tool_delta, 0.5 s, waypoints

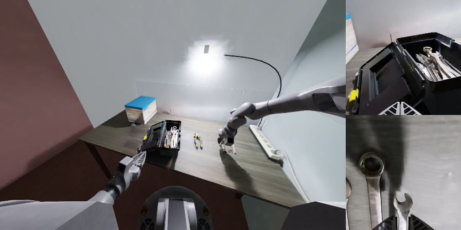R 399 600 571, 9 94 33, -96 0 27, 12. L -176 522 399, 25 28 93, 95 14 -30, 0. Base. Camera 652, 0 51 86, 100 -1 0

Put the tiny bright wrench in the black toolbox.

R530677422500493487488 L500500500500500500500 B500500500
